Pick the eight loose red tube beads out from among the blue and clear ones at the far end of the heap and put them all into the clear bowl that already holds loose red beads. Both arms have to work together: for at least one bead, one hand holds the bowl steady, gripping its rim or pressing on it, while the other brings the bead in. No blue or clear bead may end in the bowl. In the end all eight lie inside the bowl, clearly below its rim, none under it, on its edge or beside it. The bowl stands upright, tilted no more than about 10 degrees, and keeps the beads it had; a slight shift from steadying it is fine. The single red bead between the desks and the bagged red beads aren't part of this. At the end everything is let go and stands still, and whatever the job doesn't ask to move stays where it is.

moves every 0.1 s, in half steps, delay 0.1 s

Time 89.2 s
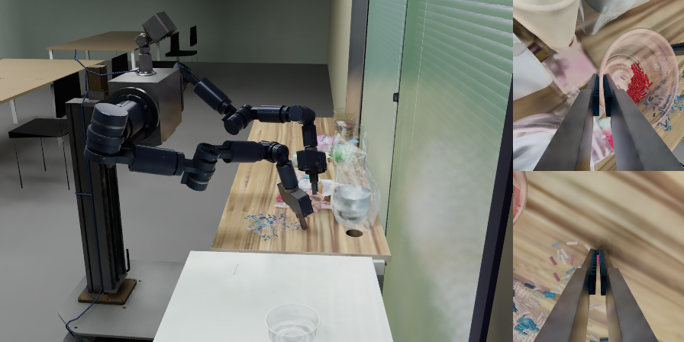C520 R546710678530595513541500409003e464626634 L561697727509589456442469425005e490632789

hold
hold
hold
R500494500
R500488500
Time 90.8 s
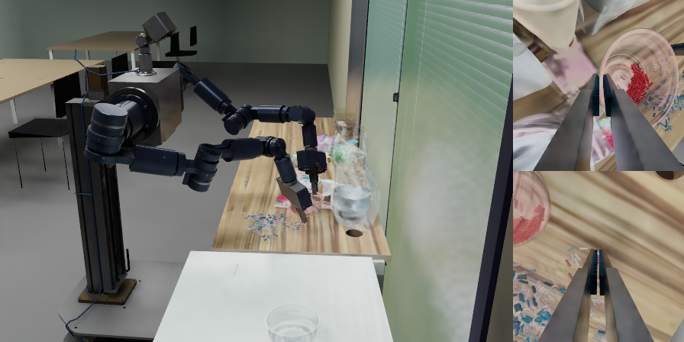C520 R547703683536593513539497408003e465626629 L561697727509589456442469425005e490632789

R517450547507498471500e504516465
R510442553511498471500e504516465
R498436559515498472500e503516468
R490438555517496474500e501514470
R488448543514496480500e502510476
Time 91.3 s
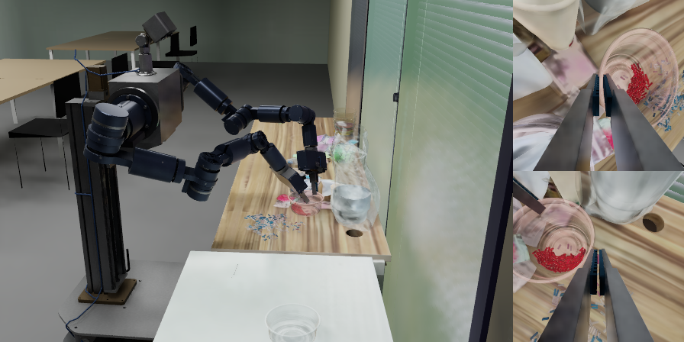C520 R549689696557579522539498408003e466630622 L561697727509589456442469425005e490632789

R489468529509498489500e501504488
R495490511e500502496
hold
hold
hold
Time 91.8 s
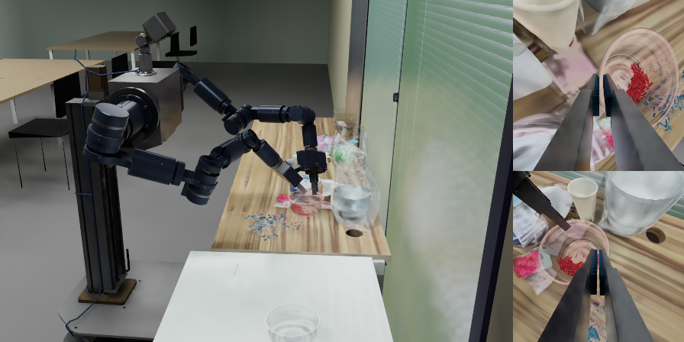C520 R547683701562574527540500409003e466632620 L561697727509589456442469425005e490632789

hold
R503510506
R505518514
R506520516
R506522517e481522530
R504522518e477524533
R502522518
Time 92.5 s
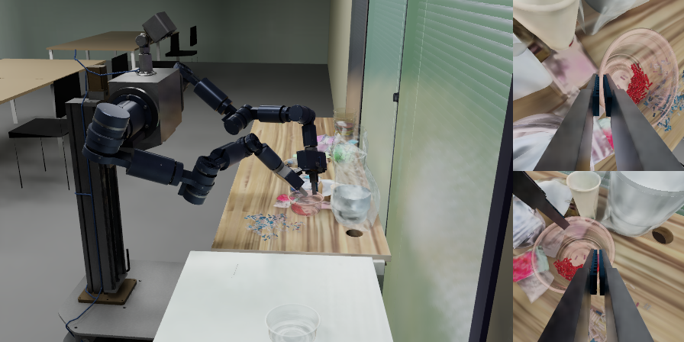C520 R549689705562574527540500408003e464634625 L561697727509589456442469425005e490632789

R506520517
R506522517
R504520516
R504520516
R504522518
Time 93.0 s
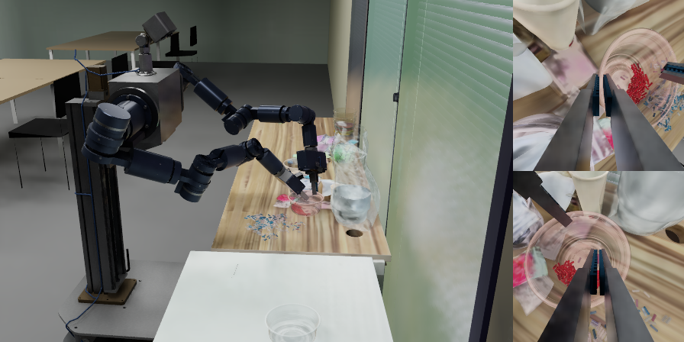C520 R550694709562574527540500408003e461634631 L561697727509589456442469425005e490632789

R504522516
R504520518
R506520517
R504520520
R501510512500500500509
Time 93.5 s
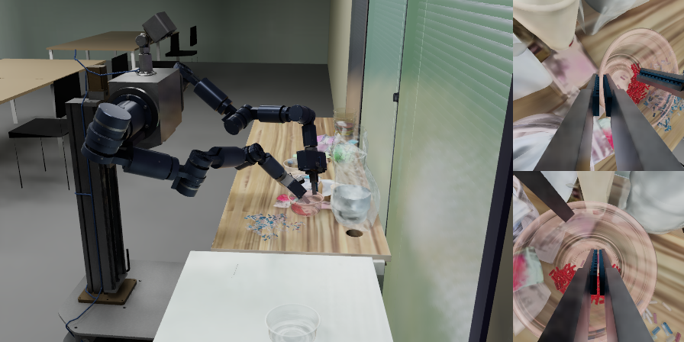C520 R552700713562574527540499408003e457633640 L561697727509589456442469425005e490632789

R499502506500500500509
hold
hold
hold
hold
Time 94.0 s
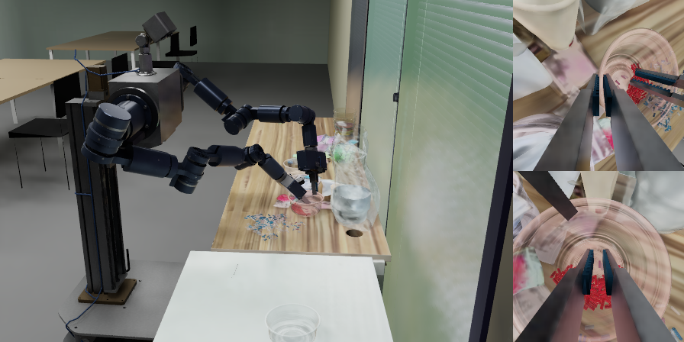C520 R552701714562574527540500408011e455633643 L561697727509589456442469425005e490632789

R495490494
R489480489
R492484483
R492484485
R490482485
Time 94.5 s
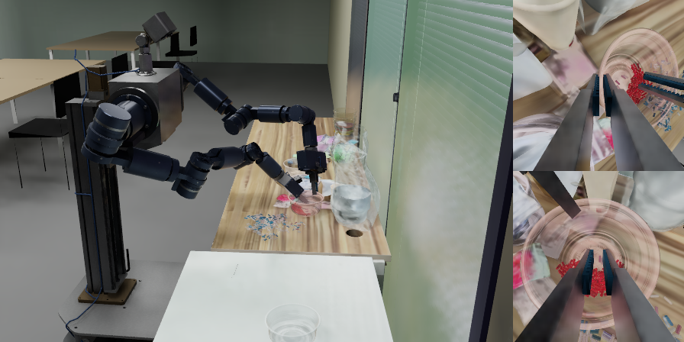C520 R549698713561574527541500409011e458635636 L561697727509589456442469425005e490632789

R493484487
R493484487
R491480487
R491484489
R491484489
